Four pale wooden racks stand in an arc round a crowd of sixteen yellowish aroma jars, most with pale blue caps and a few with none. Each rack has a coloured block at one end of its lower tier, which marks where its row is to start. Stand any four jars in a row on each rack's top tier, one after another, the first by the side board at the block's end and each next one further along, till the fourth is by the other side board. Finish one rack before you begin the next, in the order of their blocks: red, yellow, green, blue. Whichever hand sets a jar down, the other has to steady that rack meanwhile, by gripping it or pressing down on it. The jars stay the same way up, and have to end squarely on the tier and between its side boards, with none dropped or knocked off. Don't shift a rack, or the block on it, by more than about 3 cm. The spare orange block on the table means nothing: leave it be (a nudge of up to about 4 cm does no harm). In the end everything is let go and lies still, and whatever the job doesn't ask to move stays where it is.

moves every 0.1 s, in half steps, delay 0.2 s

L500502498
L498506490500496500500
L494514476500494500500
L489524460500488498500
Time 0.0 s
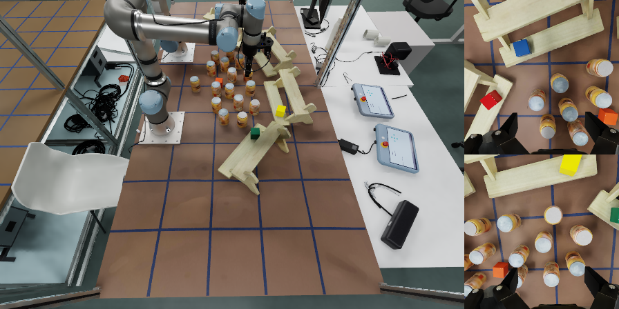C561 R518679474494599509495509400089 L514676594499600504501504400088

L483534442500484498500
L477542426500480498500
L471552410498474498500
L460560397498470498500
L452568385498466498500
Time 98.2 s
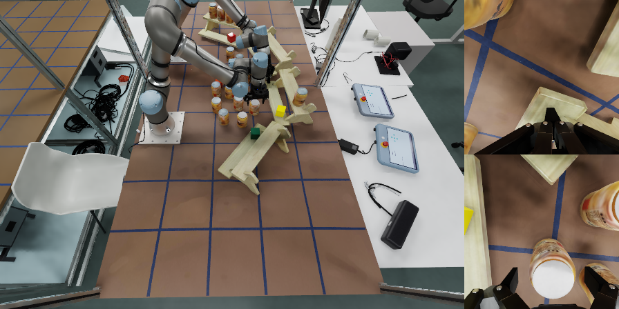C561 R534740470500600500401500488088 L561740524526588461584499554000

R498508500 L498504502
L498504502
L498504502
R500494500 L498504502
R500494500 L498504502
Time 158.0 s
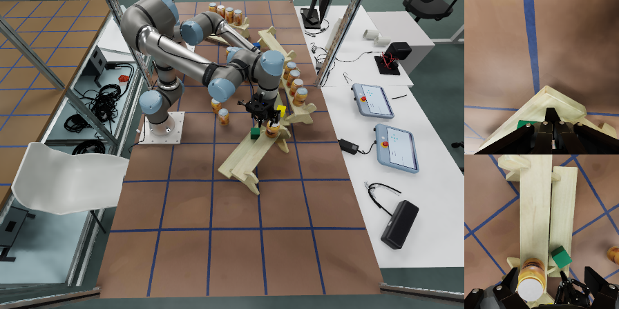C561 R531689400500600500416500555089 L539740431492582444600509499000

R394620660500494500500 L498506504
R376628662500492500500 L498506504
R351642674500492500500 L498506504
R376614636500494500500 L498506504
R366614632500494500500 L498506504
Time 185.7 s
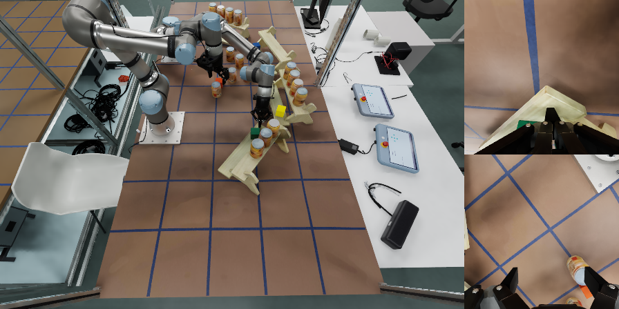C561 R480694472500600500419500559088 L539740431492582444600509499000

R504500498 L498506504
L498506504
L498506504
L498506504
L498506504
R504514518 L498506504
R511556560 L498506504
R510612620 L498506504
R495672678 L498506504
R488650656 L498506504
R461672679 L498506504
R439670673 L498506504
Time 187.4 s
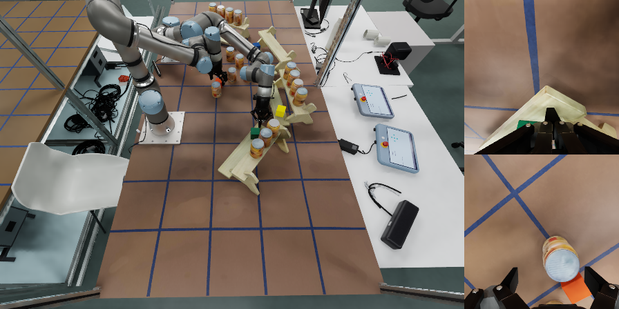C561 R475728508501600500419500559088 L539740431492582444600509499000

R490510506 L498506504
R494506502 L498506504
R496502498 L498506504
L498506504
R500498496 L498506504
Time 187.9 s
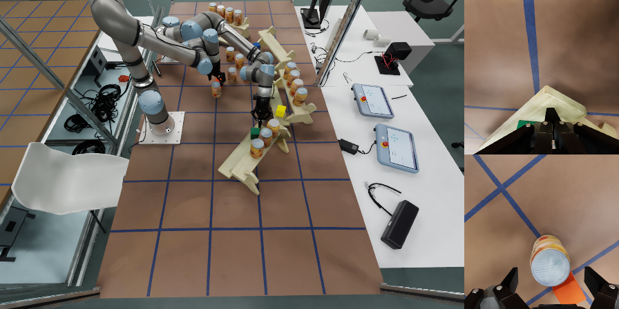C561 R472731510500600500419500559088 L539740431492582444600509499000

R502496498 L498506504
R502496498 L498506504
R502496498 L498506504
L498506504
L498506504
L498506504
L498506504
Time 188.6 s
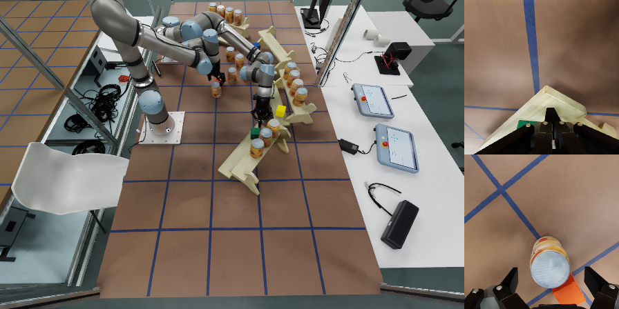C561 R472731510500600500419500559088 L539740431492582444600509499000

R502522502 L498506504
R500564502 L498506504
R498586500 L498506504
R496578498 L498506504
R494556498 L498506504
R496534498 L498506504
R496520498 L498506504
R496512498 L498506504
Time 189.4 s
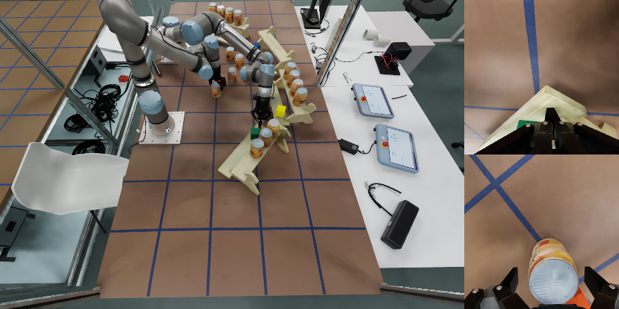C561 R473740510501600500419500559088 L539740431492582444600509499000

R496508498 L498506504
R496504500 L498506504
L498506502
L498506504
L498506504
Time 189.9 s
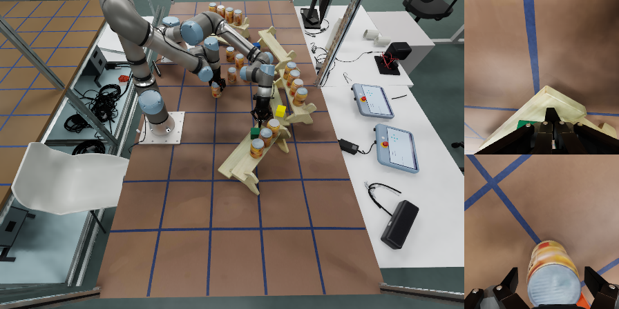C561 R472742510500600500419500559088 L539740431492582444600509499000

L498506504
R500498500500500500460 L498506504
R500498500500500500460 L498506504
R502494500500500500460 L498506504
R502492500 L498506504
R502478498500500500460 L498506504
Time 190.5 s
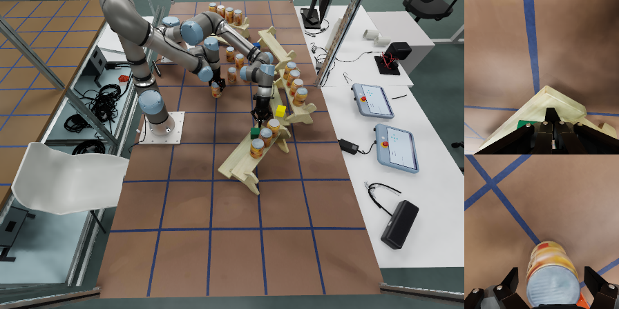C561 R472742510500600500419500559074 L539740431492582444600509499000

R502466494500500500460 L498506504
R496432474500500500460 L498506504
R491404454500500500460 L498506504
R485384430 L498506504
R479372412 L498506504
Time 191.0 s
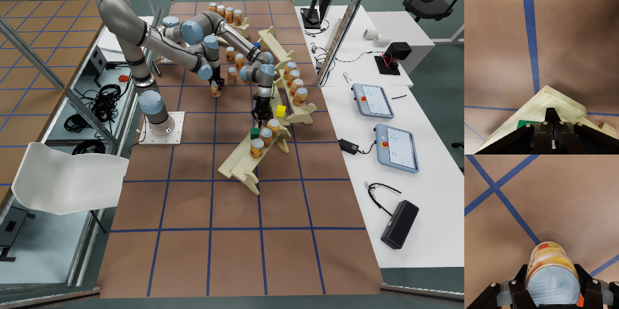C561 R471736508499600500419500559065 L539740431492582444600509499000

R474372398 L498506504
R470374388 L498506504
R468378380 L498506504
R466382374 L498506504
R464386371 L498506504
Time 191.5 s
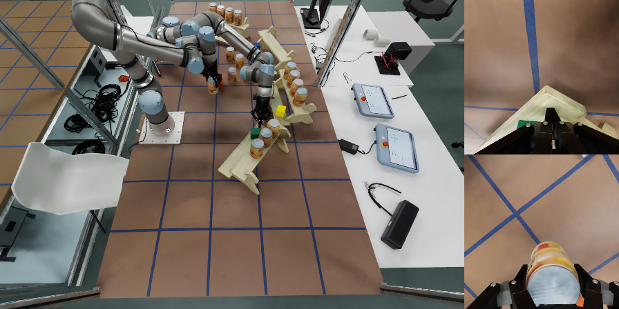C561 R467716492499600500419500559065 L539740431492582444600509499000

R464390369 L498506504
R464398375 L498506504
R466404378 L498506504
R475430410 L498506504
R483454440 L498506504
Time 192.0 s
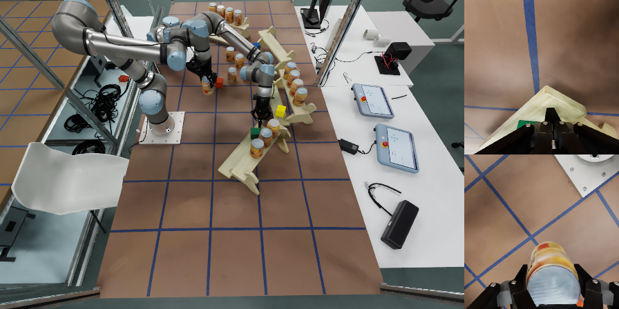C561 R463701474499600500419499559065 L539740431492582444600509499000

R492474468 L498506504
R496486484 L498506504
R500492492 L498506504
R502494496 L498506504
R502496498 L498506504
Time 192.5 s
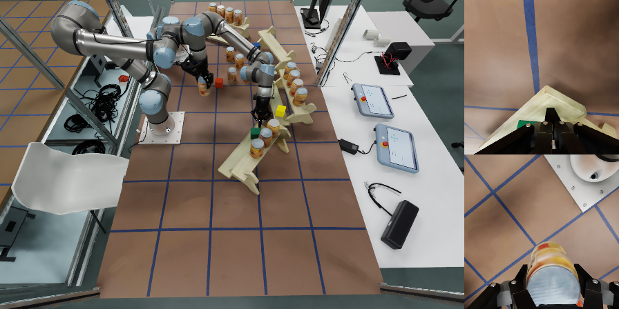C561 R460696467499600500419499559065 L539740431492582444600509499000

L498506504
L498506504
L498506502
R512500494 L498506504
R544494467 L498506504
R591486427 L498506504
R640480370 L498506504
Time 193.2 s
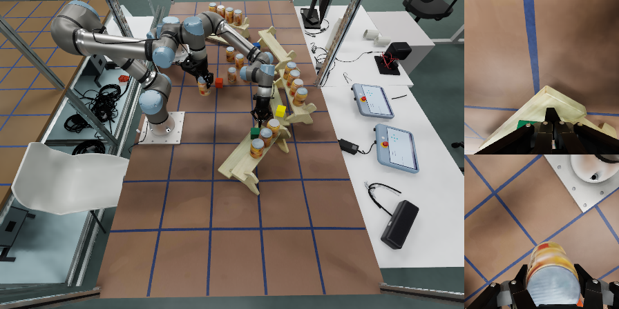C561 R461695466500600500419500559065 L539740431492582444600509499000

R679478305 L498506504
R647484330 L498506504
R657490276 L498506504
R611496326 L498506504
R618502268 L498506502
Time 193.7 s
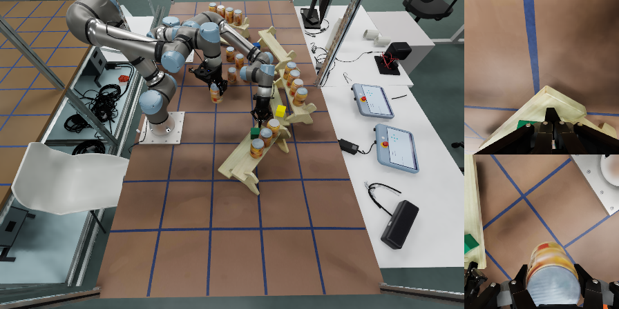C561 R485692442500600500419500559065 L539740431492582444600509499000

R583506319 L498506504
R586514259 L498506504
R574524215 L498506504
R554522261 L498506504
R536530243 L498506504
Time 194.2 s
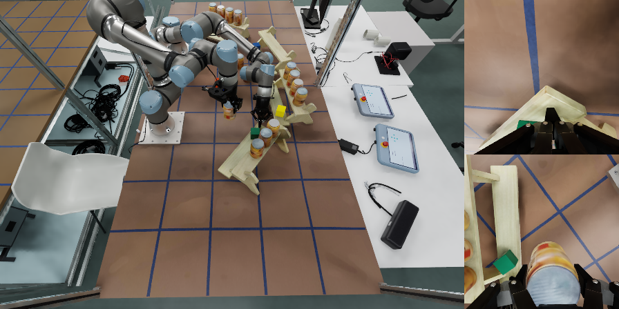C561 R498693413500600500419500559065 L539740431492582444600509499000

R518532262 L498506504
R507528298 L498506504
R500522356 L498506504
R499514410 L498506504
R497510452 L498506504
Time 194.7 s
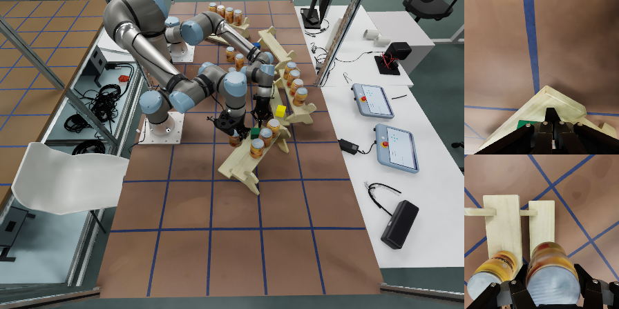C561 R503697376500600500419500559065 L539740431492582444600509499000

R500506478 L498506504
R500504490 L498506504
R500502496 L498506502
L498506504
L498506504
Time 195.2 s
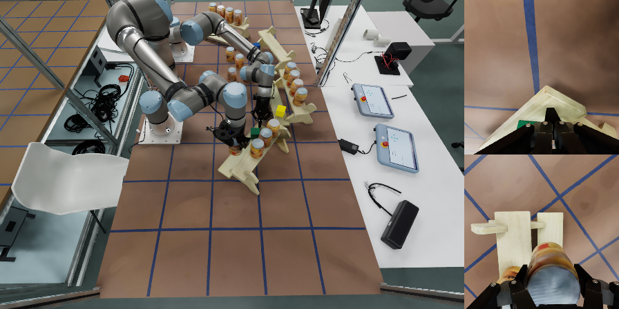C561 R503698371500600500419500559065 L539740431492582444600509499000

L498506504
L498506504
R518508486 L498506504
R559526453 L498506504
R599550422 L498506504
R611558414 L498506504
R589548433 L498506504
R559534455 L498506504
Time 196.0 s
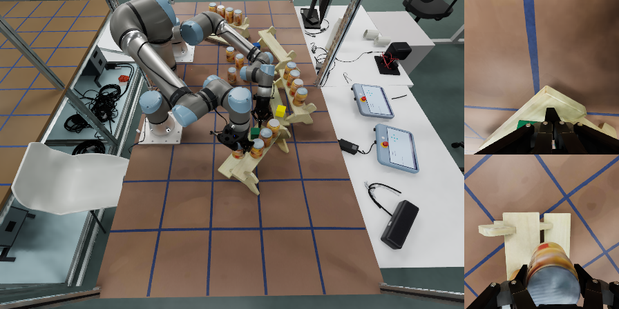C561 R510701365500600500419500559065 L539740431492582444600509499000

R532520478 L498506504
R516510490 L498506504
R508504496 L498506504
L498506504
L498506504
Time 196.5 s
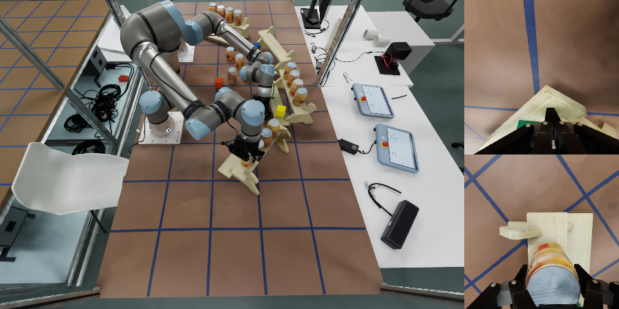C561 R517705359500600500419500559065 L539740431492582444600509499000

L498506504
L498506504
L498506504
L498506504
L498506504
L498506504
L498506502
L498506504
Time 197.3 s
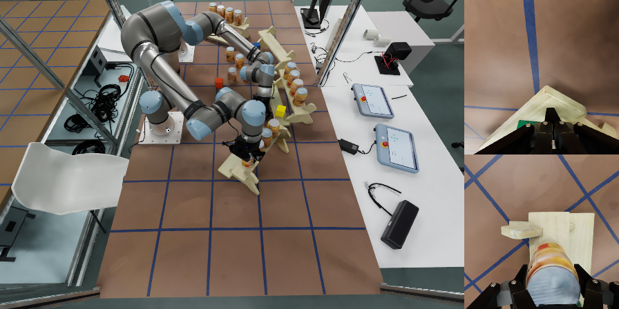C561 R518705360500600500419500559065 L539740431492582444600509499000

L498506504
R500504500 L498506504
R500506500 L498506504
R500508498 L498506504
R500508498 L498506504
R500508498 L498506504
R500510498 L498506504
R500510498 L498506504
R500510498 L498506504
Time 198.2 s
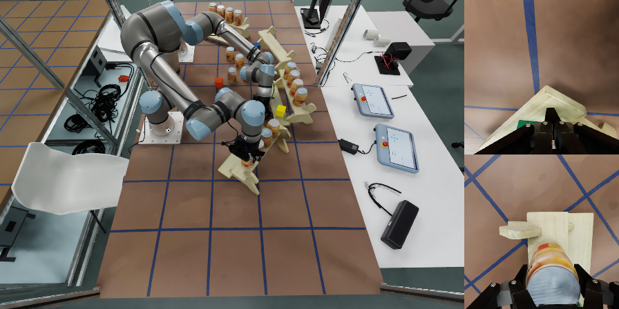C561 R517706360500600500419500559065 L539740431492582444600509499000

R500510498 L498506504
R500510498 L498506504
R500508498 L498506504
R500508498 L498506504
R500508500 L498506504
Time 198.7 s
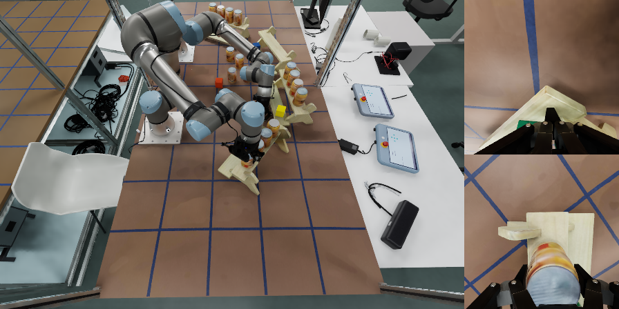C561 R517707360500600500419500559065 L539740431492582444600509499000

R500508500 L498506504
R502508500 L498506504
R502508498 L498506504
R502508498 L498506502
R502508498 L498506504
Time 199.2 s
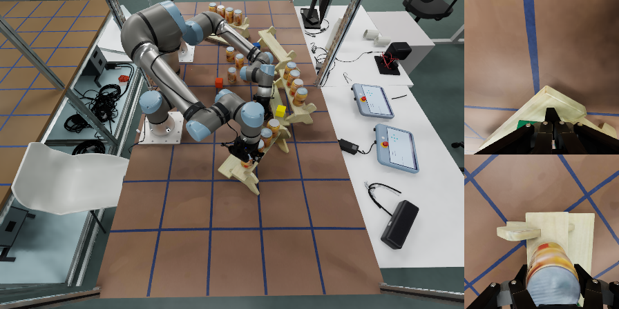C561 R517708360500600500419500559065 L539740431492582444600509499000

R502508498 L498506504
R502508498 L498506504
R502508500 L498506504
R500508500 L498506504
R500510500 L498506504
